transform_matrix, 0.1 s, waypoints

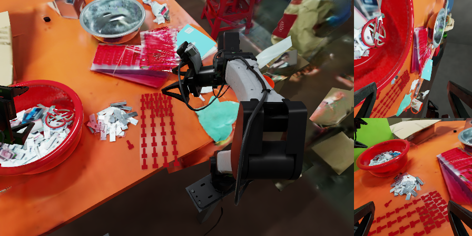R 287 -216 204, 62 70 -37, 69 -70 -18, 98. L 373 168 225, 61 -56 -56, 43 -36 83, 98. Camera -117 -1 706, 47 -27 -84, -49 -87 1
right matrix: 0.381 0.689 0.616 0.287 0.146 -0.703 0.696 -0.216 0.913 -0.175 -0.368 0.204; gripper: 0.098
left matrix: 0.670 0.426 0.607 0.373 0.742 -0.361 -0.565 0.168 -0.022 0.829 -0.559 0.225; gripper: 0.098

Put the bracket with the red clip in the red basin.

done
